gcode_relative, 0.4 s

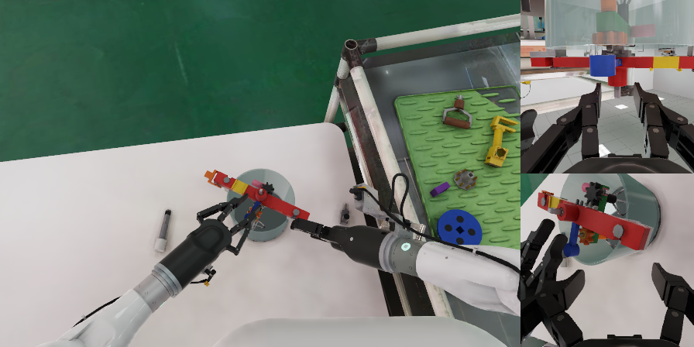R 483 -92 167, 38 58 -72, -10 -75 -66, 70. L 539 23 167, 73 -64 -25, 66 75 0, 34. Camera 235 -3 1037, 40 1 -92, 2 -100 0

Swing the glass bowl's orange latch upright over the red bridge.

T1 G91 G1 X0.0 Y0.0 Z0.0 A0.0 B0.0 C0.0 S70.0
T2 G91 G1 X-0.2 Y-0.4 Z1.6 A0.0 B-0.3 C-0.1 S34.2
